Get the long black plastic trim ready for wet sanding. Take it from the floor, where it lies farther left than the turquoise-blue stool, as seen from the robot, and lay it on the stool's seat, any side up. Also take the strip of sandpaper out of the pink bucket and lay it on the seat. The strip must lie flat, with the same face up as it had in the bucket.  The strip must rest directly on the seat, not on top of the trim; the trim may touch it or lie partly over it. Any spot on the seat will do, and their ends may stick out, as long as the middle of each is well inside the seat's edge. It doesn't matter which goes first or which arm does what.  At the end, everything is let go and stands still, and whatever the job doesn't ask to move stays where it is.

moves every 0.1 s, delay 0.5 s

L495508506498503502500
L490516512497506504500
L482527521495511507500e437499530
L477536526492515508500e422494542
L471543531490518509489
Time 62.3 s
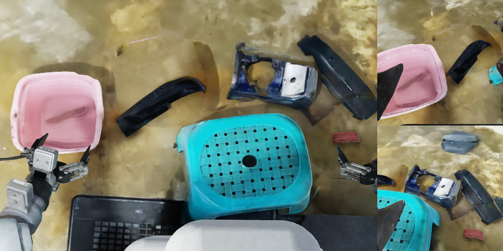C578 R597768304480558579596497527102e606713155 L434770304522558578596499474101e440729158

L469547533489518509489
L468546531487517511482
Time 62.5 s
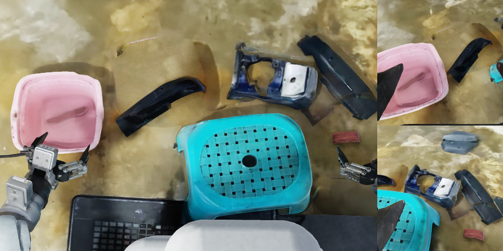C578 R597768304480558579596497527102e606713155 L433772305523560577596501471101e435729160

L471544528486517512487
L476536523486515512481e453467574
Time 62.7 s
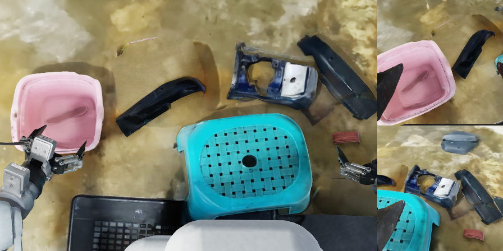C578 R597768304480558579596497527102e606713155 L430777310527565572592505461101e422729167

L479531518486513513487e466469569
L484526514487512513482
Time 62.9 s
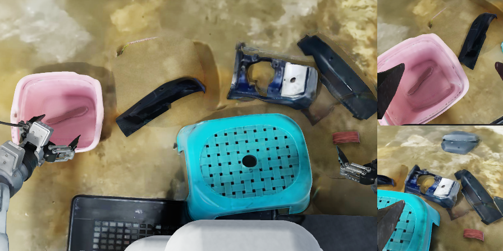C578 R597768304480558579596497527102e606713155 L425786317532571563585507448096e406727179

L486523512489511512487
L488520512489511511482
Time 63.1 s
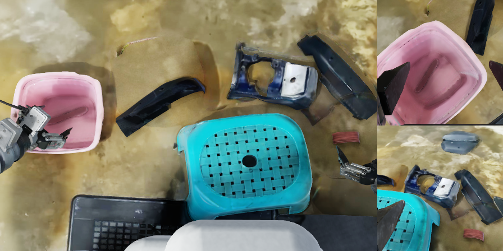C578 R597768304480558579596497527102e606713155 L419795323533579551577509437085e393722195

L489519513489510512487
L493518513490509511482
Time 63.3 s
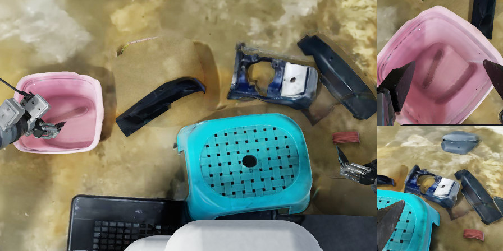C578 R597768304480558579596497527102e606713155 L415802327530587539569509428074e385716210

L495517511490509510487
L494516509491507509492
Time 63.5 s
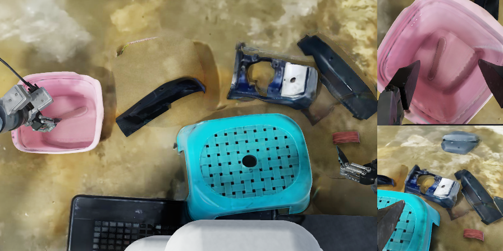C578 R597768304480558579596497527102e606713155 L412807329525593529561508421064e382714221

L496514508493506508500
L497513505495505505500
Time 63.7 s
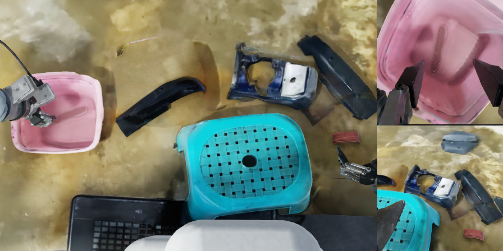C578 R597768304480558579596497527102e606713155 L409811331518597519553507416054e383716230

L499512503497503503500
L498507501
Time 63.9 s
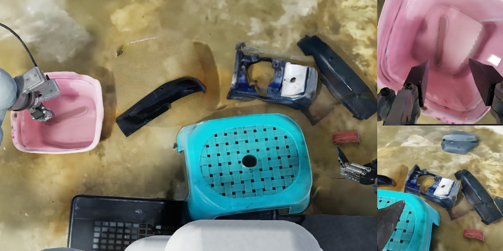C578 R597768304480558579596497527102e606713155 L407815333511599511547504412043e385719239

L500502500
hold
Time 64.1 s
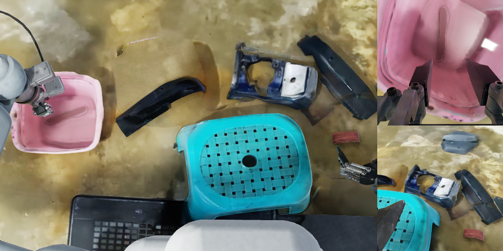C578 R597768304480558579596497527102e606713155 L406818335504600504542502409038e387722245

hold
L501511502
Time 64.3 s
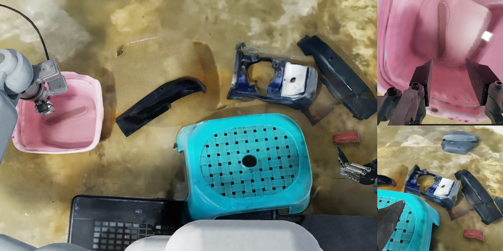C578 R597768304480558579596497527102e606713155 L406821335501600501539501408038e389723249

L502522504
L503537503499499500500
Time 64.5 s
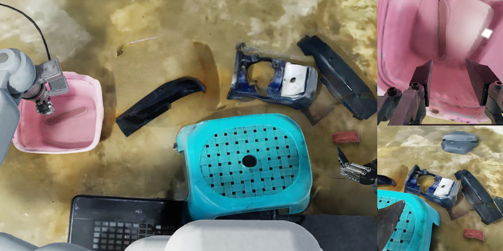C578 R597768304480558579596497527102e606713155 L406822335500600500539500408038e390724250

L502546503
L501548500499498500500
L499546499
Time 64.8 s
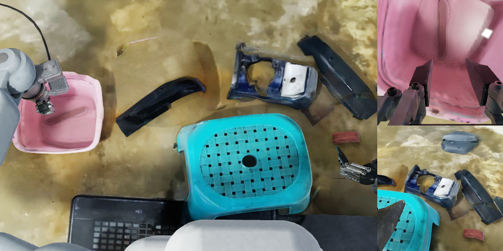C578 R597768304480558579596497527102e606713155 L405823336500600501539501408038e390724250

L497540497
L498535495
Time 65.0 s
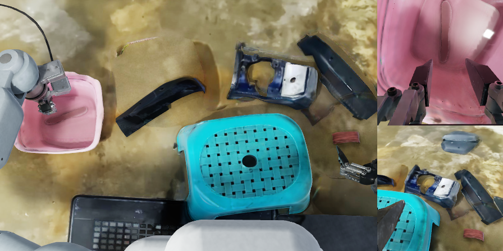C578 R597768304480558579596497527102e606713155 L406828337500600501539501408038e392727251

L497525497
L498519497
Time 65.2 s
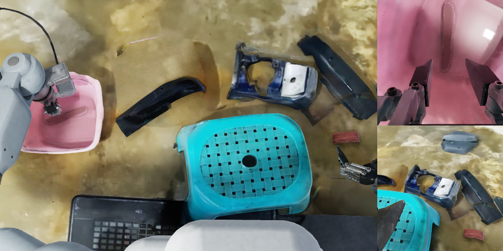C578 R597768304480558579596497527102e606713155 L407837338500600501539501408038e396731254

L499510499
L500503500
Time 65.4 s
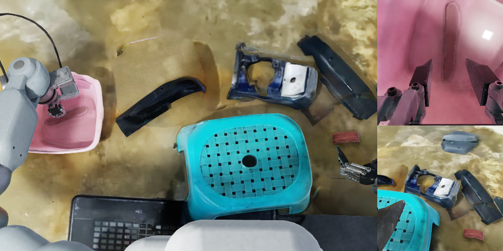C578 R597768304480558579596497527102e606713155 L407846339500600501540501408038e400735255

hold
hold
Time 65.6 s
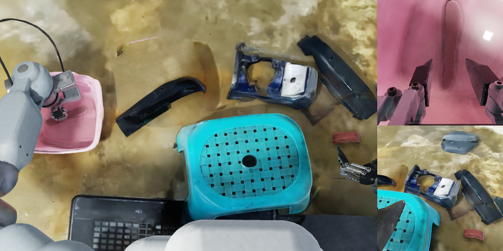C578 R597768304480558579596497527102e606713155 L407852338500600500540500408038e403737257

hold
hold
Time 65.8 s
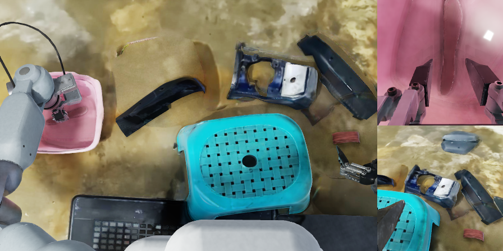C578 R597768304480558579596497527102e606713155 L407856337500600500541500409038e404738257

L500503501
L500505500
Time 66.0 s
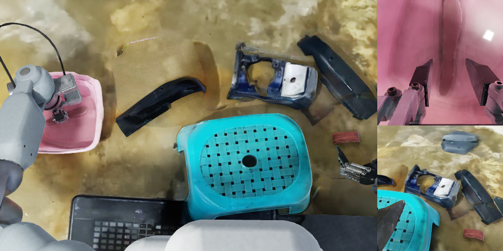C578 R597768304480558579596497527102e606713155 L407856337500600500541500409038e405739258

L500506499
L500506499
L500507499
L500505500
L499504500
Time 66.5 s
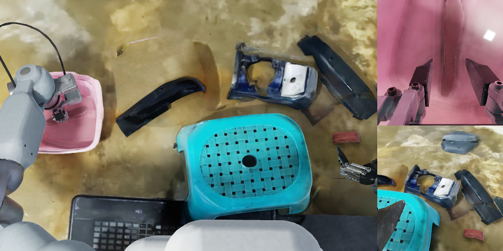C578 R597768304480558579596497527102e606713155 L407857338500600500540500409038e405739258

L499503500
L500504500
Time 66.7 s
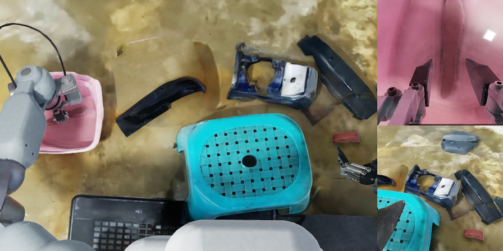C578 R597768304480558579596497527102e606713155 L407858338500600500540500409038e406739258

L500504500
L500504500
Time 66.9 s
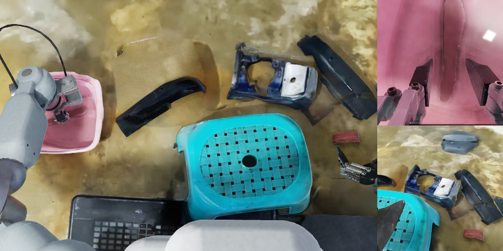C578 R597768304480558579596497527102e606713155 L407859338500600500540500409038e406740258

L499503500
L500503500
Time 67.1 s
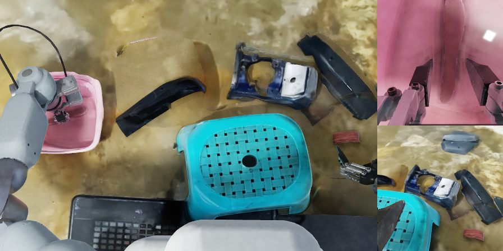C578 R597768304480558579596497527102e606713155 L407860338500600500540500409038e407740259

L500500500
L500500500
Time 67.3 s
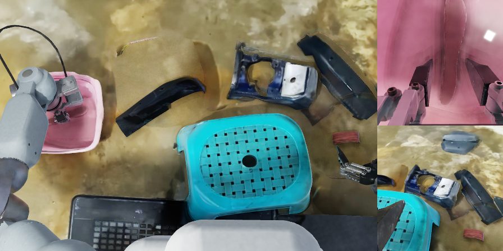C578 R597768304480558579596497527102e606713155 L407860338500600500540500409038e407740259

hold
hold
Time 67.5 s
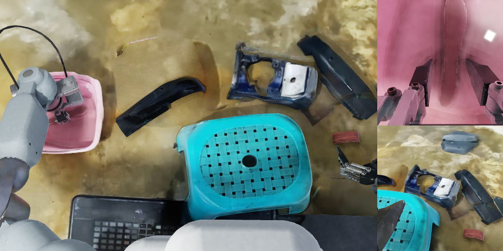C578 R597768304480558579596497527102e606713155 L407861338500600500540500409038e408741259

L500501499500500500462
L500501499500500500462
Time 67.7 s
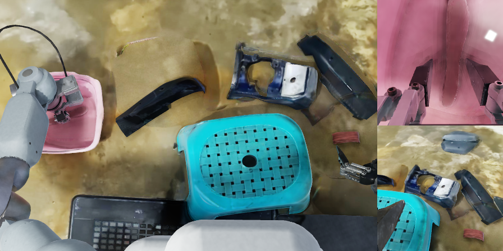C578 R597768304480558579596497527102e606713155 L406861338500600500541500409038e408741260

L500500500500500500474
L500500499500500500481
L500501499500500500481
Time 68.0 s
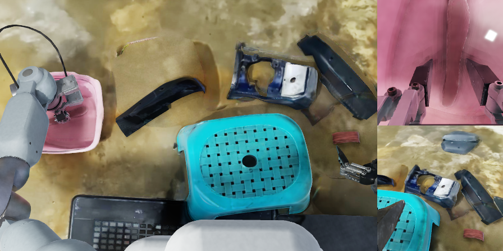C578 R597768304480558579596497527102e606713155 L406861338500600500541500409038e408741260

L500500499500500500481
hold
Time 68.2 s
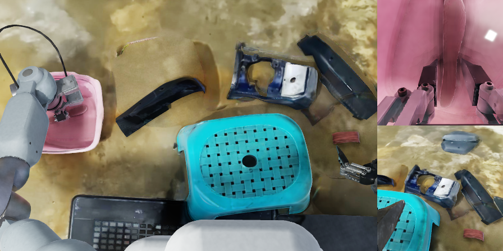C578 R597768304480558579596497527102e606713155 L406861338500600500541500409023e408741260

hold
hold
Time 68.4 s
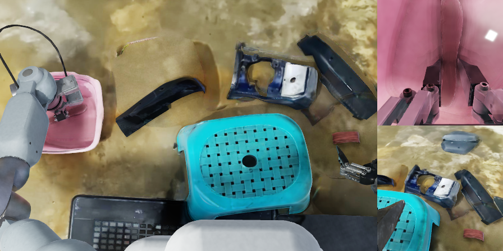C578 R597768304480558579596497527102e606713155 L406861338500600500540500409020e408740260

hold
L501490499
L501479499
L501462502
L502451503
L504442504
L505437503
L509436502496504493490
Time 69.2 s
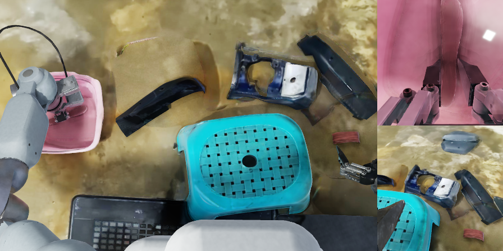C578 R597768304480558579596497527102e606713155 L407859337500600500540500409020e406740258

L511436501491508487490
L517444502491507486490
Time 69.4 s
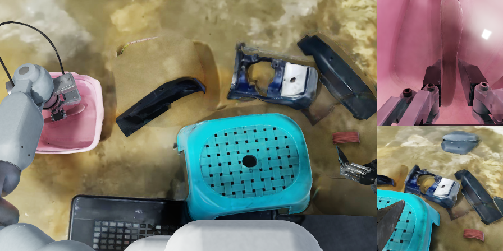C578 R597768304480558579596497527102e606713155 L406851337500600499541499409020e402737256

L524457498490505486490
L538470493490504486490e492464526
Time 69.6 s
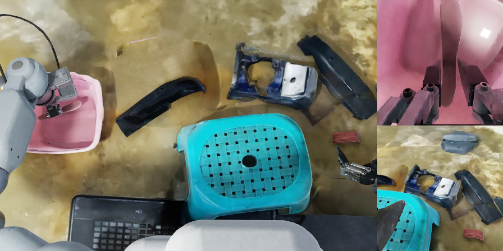C578 R597768304480558579596497527102e606713155 L406839336500600499541499409020e397732254

L537475491491503488490
L544482488492501488490
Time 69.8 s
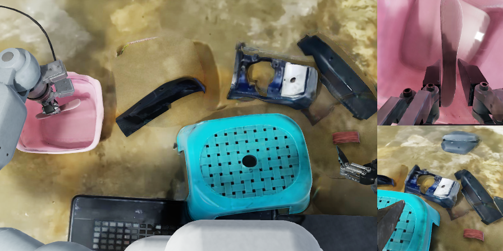C578 R597768304480558579596497527102e606713155 L410826335507599493537491407020e394727254

L551485487493500488490
L556490486495497490490
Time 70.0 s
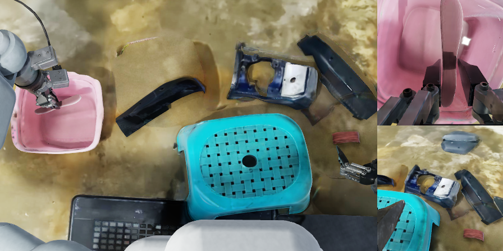C578 R597768304480558579596497527102e606713155 L415816334518597485531480407020e392723258

L560492487497495491490
L562496485499492494490e496500492
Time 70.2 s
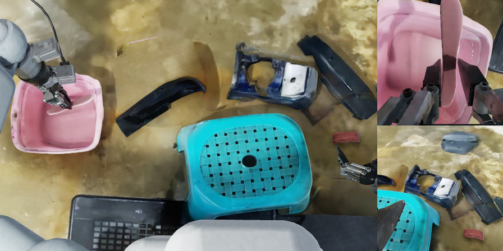C578 R597768304480558579596497527102e606713155 L424810332528593477525470408020e391716263

L562497485501490497490e495500490
L547498484501493500490
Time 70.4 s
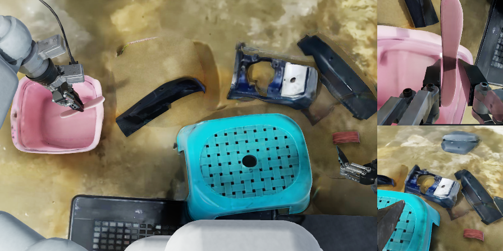C578 R597768304480558579596497527102e606713155 L434806329537589472522462410020e391713266

L537498488501495500490
L526498493501495501490
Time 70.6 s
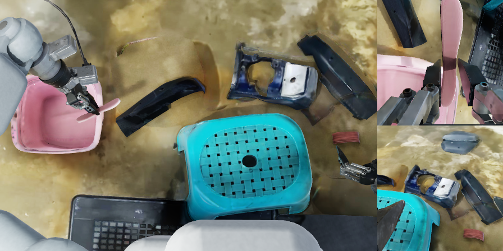C578 R597768304480558579596497527102e606713155 L446804326544585470523458412020e391713266

L519499494501496503490e494461517
L516500494502496505490
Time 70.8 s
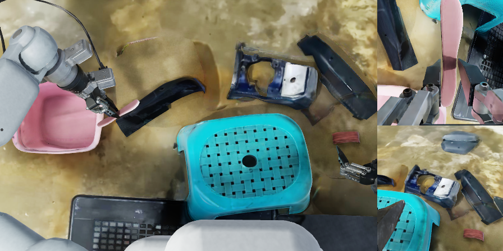C578 R597768304480558579596497527102e606713155 L459804324549583474528456415020e391714264

L520500493502496505490
L523500491502495505490
